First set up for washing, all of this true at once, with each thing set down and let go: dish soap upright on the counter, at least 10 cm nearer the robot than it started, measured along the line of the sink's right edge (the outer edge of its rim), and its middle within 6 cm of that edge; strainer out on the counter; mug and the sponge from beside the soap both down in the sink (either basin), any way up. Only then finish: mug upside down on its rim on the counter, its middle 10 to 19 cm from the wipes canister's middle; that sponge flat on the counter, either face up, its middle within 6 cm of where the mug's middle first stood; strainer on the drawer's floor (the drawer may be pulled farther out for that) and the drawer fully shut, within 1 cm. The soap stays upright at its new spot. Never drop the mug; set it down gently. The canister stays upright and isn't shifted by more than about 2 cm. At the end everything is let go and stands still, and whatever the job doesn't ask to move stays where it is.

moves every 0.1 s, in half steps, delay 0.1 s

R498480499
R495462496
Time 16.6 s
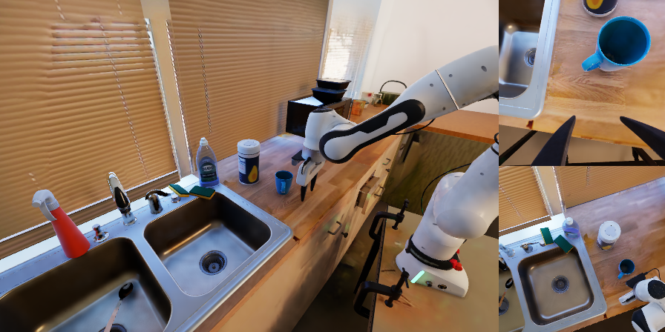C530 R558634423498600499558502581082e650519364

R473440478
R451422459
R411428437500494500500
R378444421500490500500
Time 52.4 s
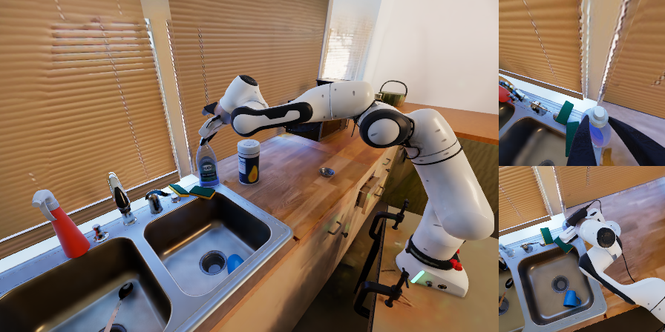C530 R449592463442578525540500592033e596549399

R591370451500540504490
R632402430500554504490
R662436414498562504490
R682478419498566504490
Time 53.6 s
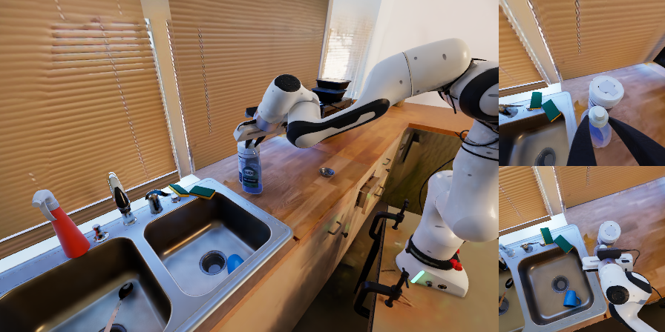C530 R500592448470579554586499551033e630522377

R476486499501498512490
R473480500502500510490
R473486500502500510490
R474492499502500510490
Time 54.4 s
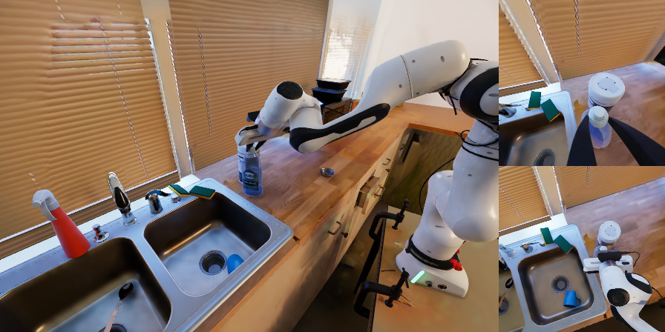C530 R501594448468577555586500550033e631522377

R476496499499500506490
R476496499499500506490
R476496499499500506490
R476496499499500506490
R476496499499500506490
R479492497498500504490
R483488494500500500490
R481488493
R479486492
R478488494
R478488494
R478490494
R478492494
R478494494
R478496494
R478498494
R478500494
R478502494
R478502494
R478502494
R480502495
R480502495
R480502495
R480502495
R480502495
R480502495
R480502495
R480494495
R480484495
R478478494
R478470494
R477468493
R475464492
R475464492
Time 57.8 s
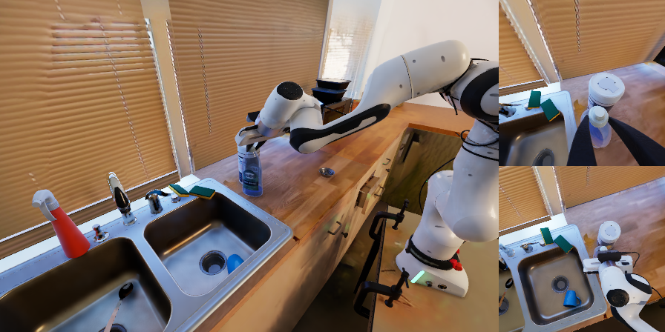C530 R501594448468577555586499551033e631522377

R475466492
R474466494
R476466495
R476466495
R476466495
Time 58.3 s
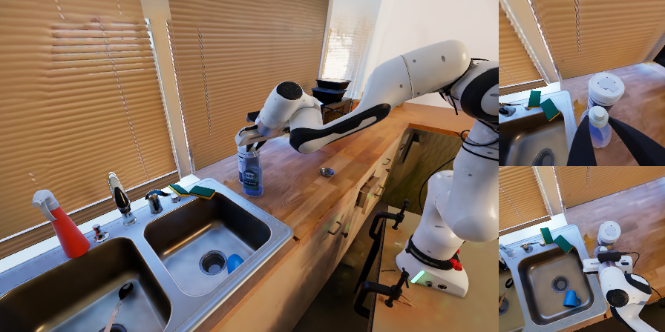C530 R501594448469577555586498550033e631522376

R473466496
R476468499
R479478506
R487492509
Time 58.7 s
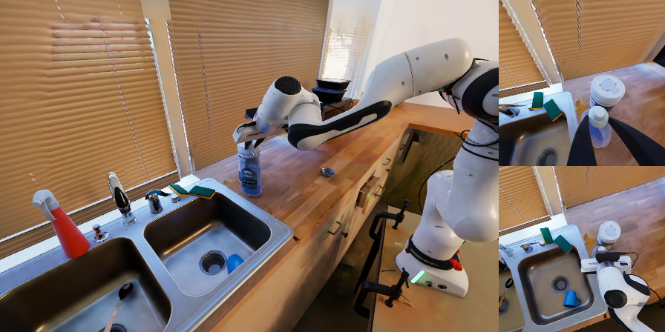C530 R499590446468577555586500550033e630522376

R492502507
R496508505
R497506501
hold
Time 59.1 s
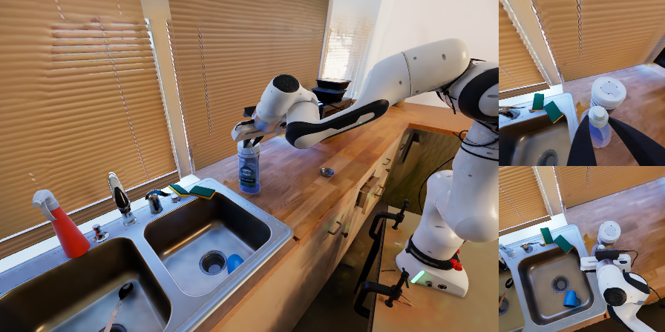C530 R498590447469577555587499550033e629523377

hold
R501496498
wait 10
R504504500
R504510500
R504514500
R504518500
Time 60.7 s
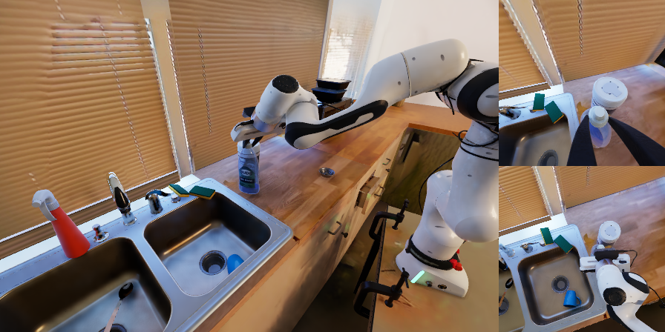C530 R497590447468577555586500551033e629523377

R504520500
R504520502
R503520504
R503518504
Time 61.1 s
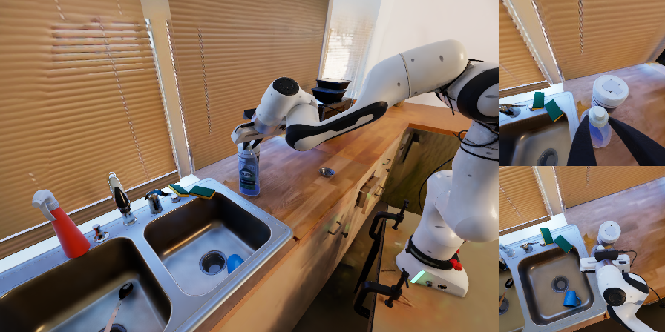C530 R497592447468578554586500551033e629523377

R502516505
R502516505
R502514505
R499512506
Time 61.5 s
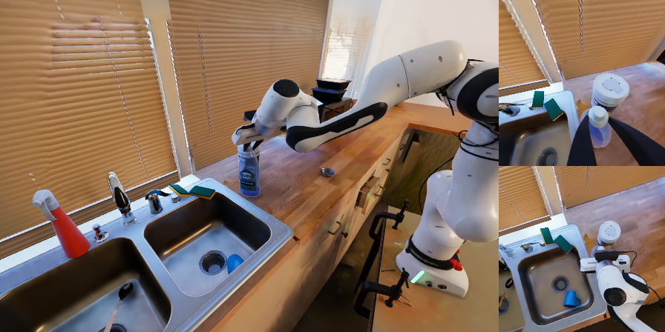C530 R498594447468578554586500551033e629523377

R499508506
R499508506
R499506506
R499506506
R499506506
R499506506
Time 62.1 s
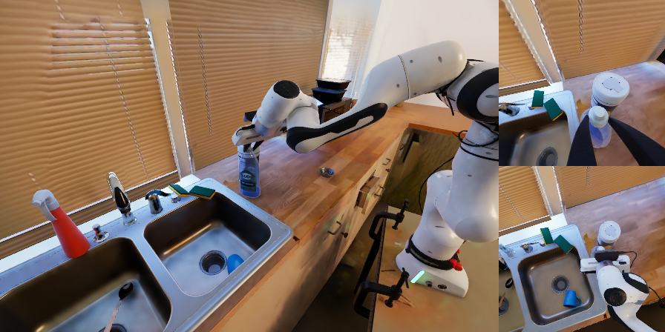C530 R498594447468578554586500551033e629523377

R497504505
R497502505
R498502504
R498502504
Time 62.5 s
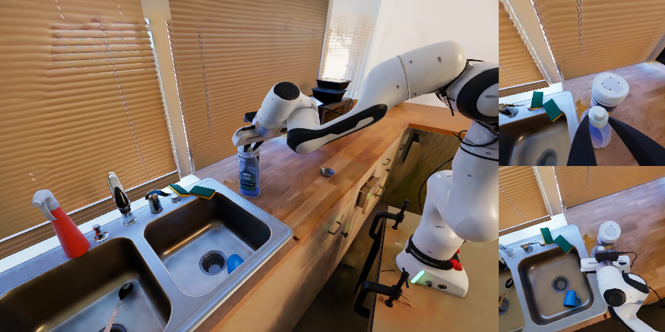C530 R498595447468577555586500551033e629523377

hold
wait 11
R498502499500500500530
R498502499500500500530
R498502499500500500521
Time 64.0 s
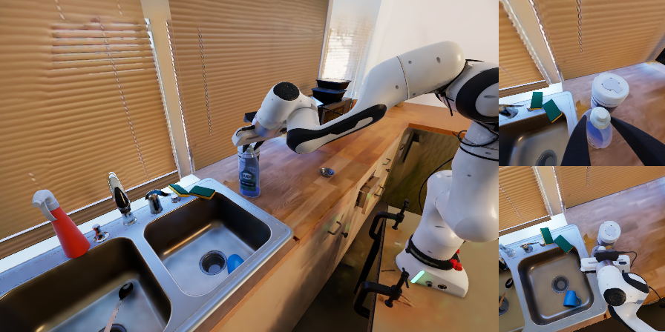C530 R498595447468577555586500550050e629523377

R500496500
R500492500
R501490498
R503492499
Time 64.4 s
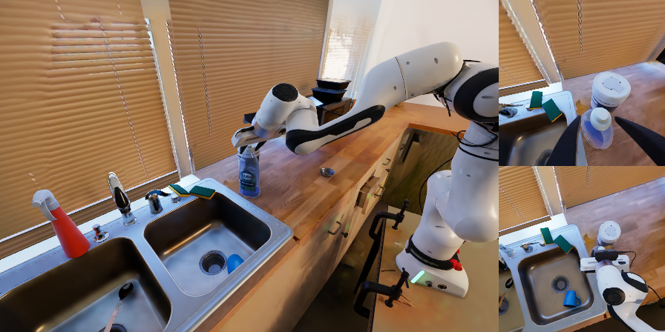C530 R497595448468577555586500551062e628523377

R509476491
R515458483
R524426469
R535400459
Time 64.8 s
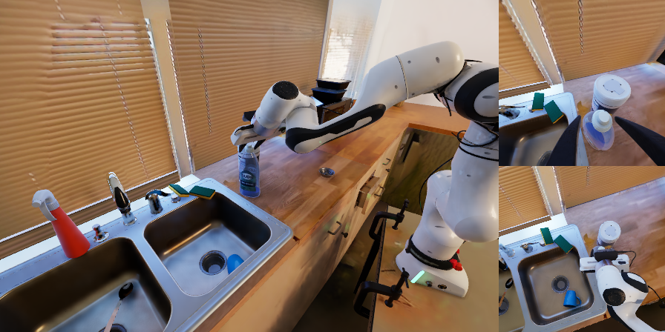C530 R496593447467577555586501551062e629523377

R530396466
R518404476496498494500
R483436494493494492500
R448466510490490488500
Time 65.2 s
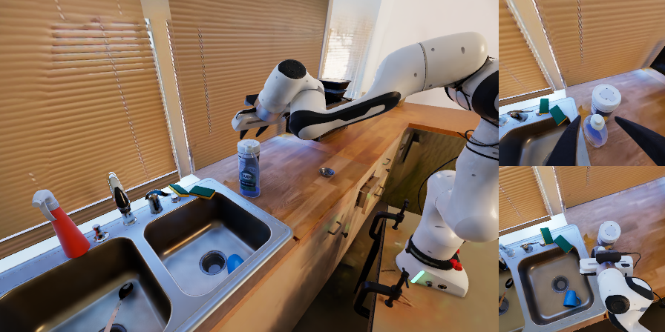C530 R498577444466575557587501550062e633522375

R405510518486476482505
R370544526483464476505
R354588521480454473507
R353616511478448472505
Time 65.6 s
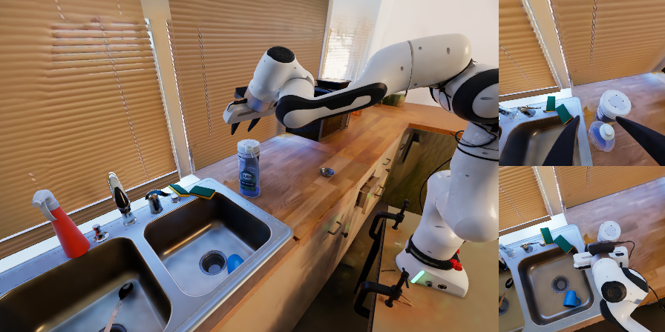C530 R487575446465579549580499560067e624525378

R365640494476444471506
R380650482475442470500
R396652476475440470500
R403652475475440470500
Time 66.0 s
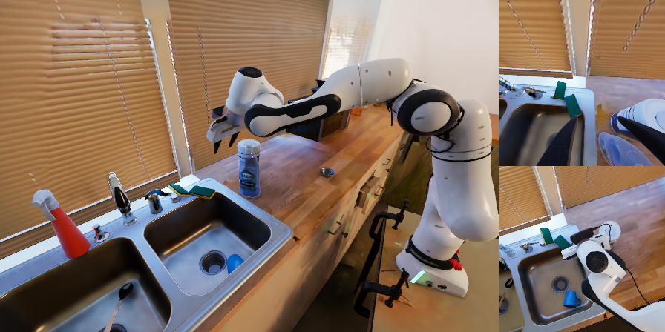C530 R468599446467590529558495581074e603539389

R410650479476444475500
R414650480477450478500
R427636485483462485500
R438624486486474491500
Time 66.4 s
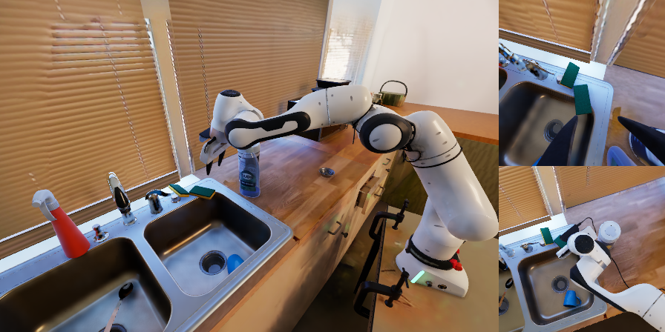C530 R458622446473595515538496593074e590556397

R455596483488484497500
R470570479490488497500
R481534475494490499500
R486510473494490499500
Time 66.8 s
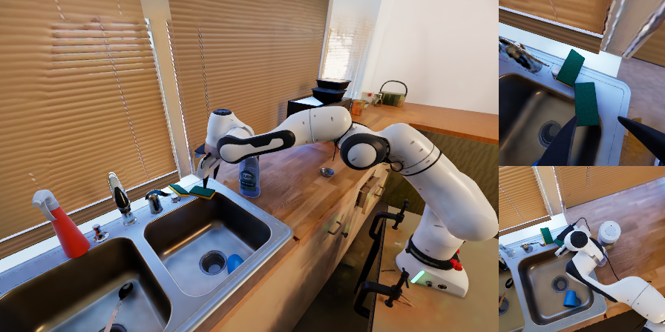C530 R453636447475596512535498594074e583568400

R489496472496490500500
R489494472496492500500
R492498471496492500500
R492502471494492499500
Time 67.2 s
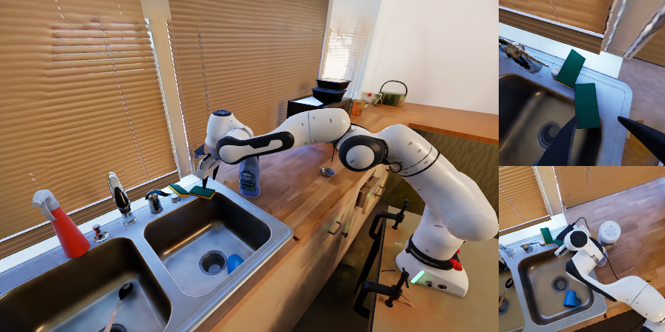C530 R452636447474596511534498594074e583569400

R494502475496492498500
R498502486
R500502496
hold
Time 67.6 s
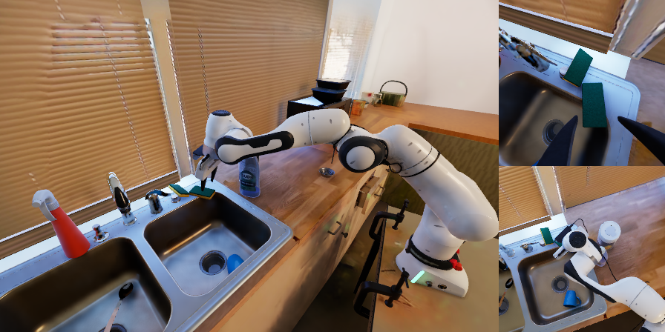C530 R451636443474596508531500595074e582569399

R502502505
R502500505
hold
hold
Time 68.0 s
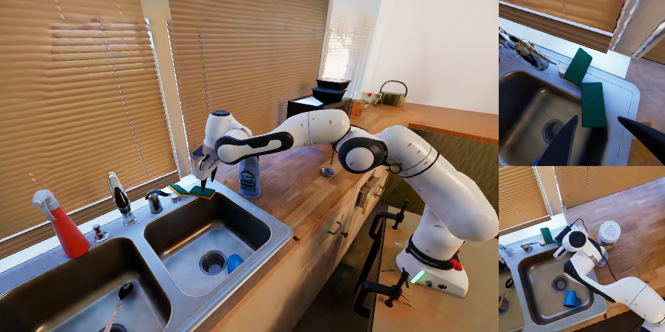C530 R452636444474596508530500595074e582570399

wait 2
R493512497
R486522497500502500500
R483532498
R482540500
R485540504
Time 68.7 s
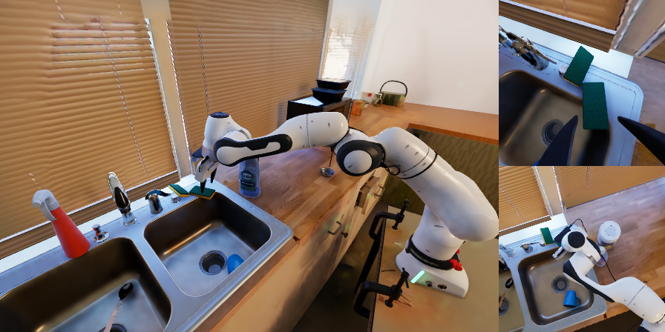C530 R451639443474596508530500595074e581573399

R488534506
R490526506
R490520506
R490514506
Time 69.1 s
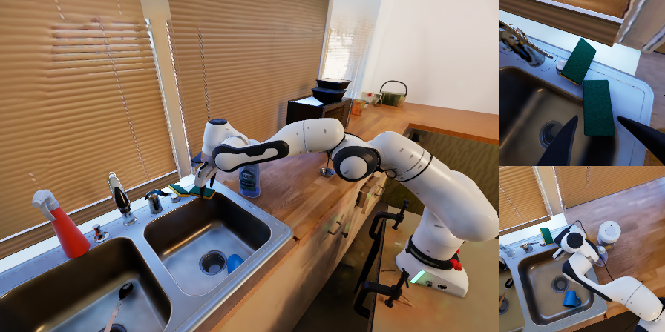C530 R450645443475597508530500595074e579577399

R490512506
R490508506
R490504506
R490502506
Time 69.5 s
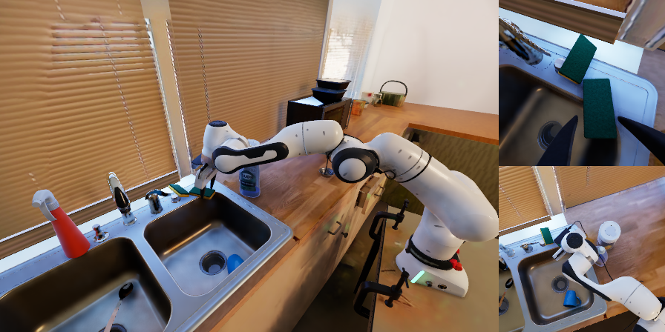C530 R450647443476597507530500595074e579578399

R491500505
R491500505503504504495
R491500505503504504495
R493500505501504503492
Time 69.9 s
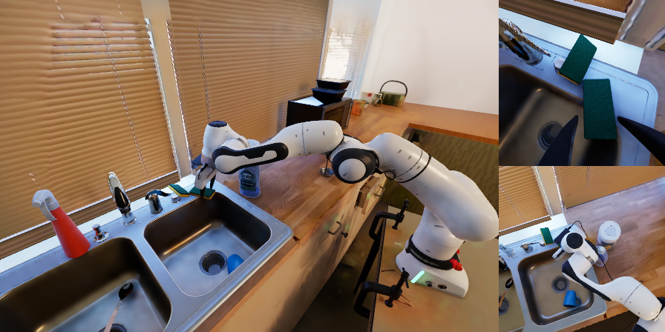C530 R449647443475597508530500595071e579579399

R494500504501504503492
R496500503501502503492
R498500504499502502492
R502500501500502500492
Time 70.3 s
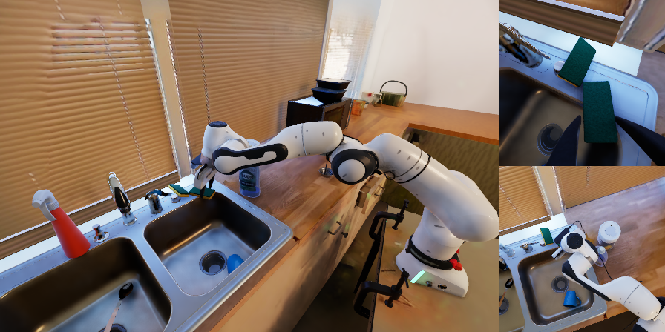C530 R448647444474596508531500595058e579579399

R504500502500500500492
R504500502501500498492
R504500502501500498492
R504500502501500498492
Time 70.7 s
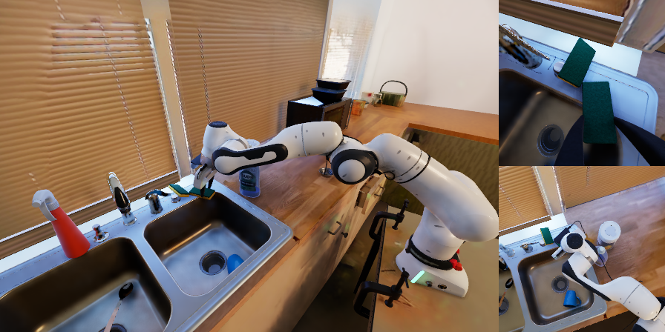C530 R448647444474596508532500595049e579579399

R504500500501500498492
R504500500501500498492
R504500500501500498495
R504500500501500498506
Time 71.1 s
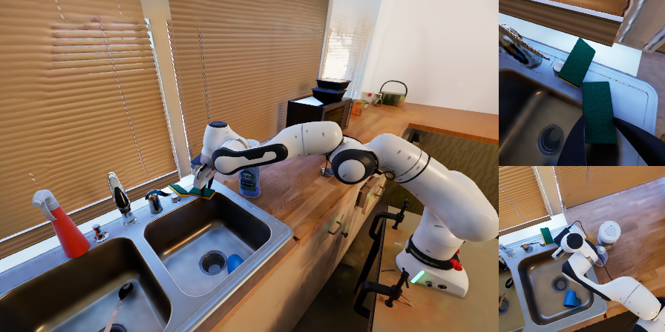C530 R448647444474596509532500595047e579579399

hold
hold
hold
hold
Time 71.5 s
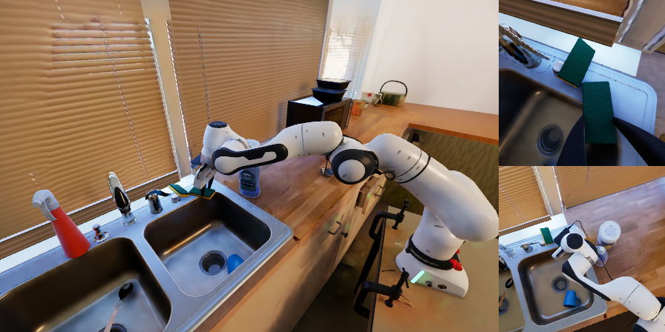C530 R448647444474596509532500595047e579578399

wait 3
R520486492
R538472485
R554456471
R569444458
R568444420
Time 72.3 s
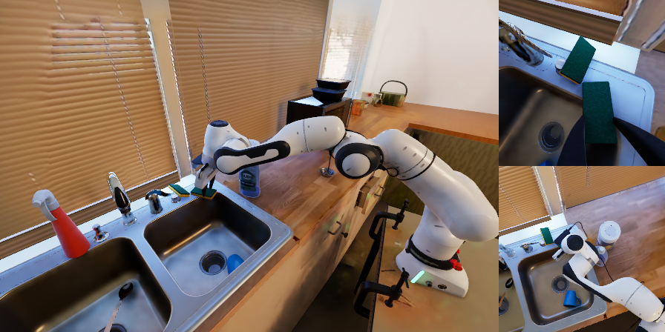C530 R451644442475596509532499595047e581572398

R563452384
R548486350499512502500
R537518331499522502500
R520558349501528503500
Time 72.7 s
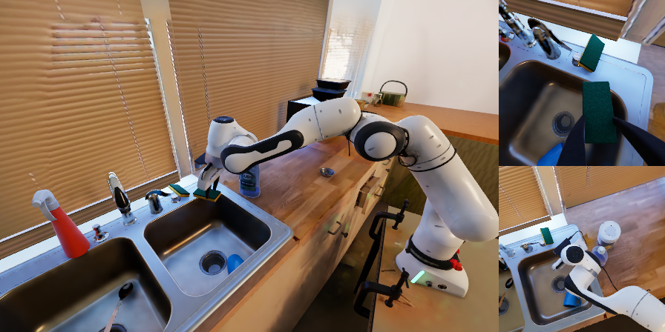C530 R458638426476597509535500594047e587556392

R506584378503532504500
R484616432503534504500
R466640470503536504500
R446660507502528505500
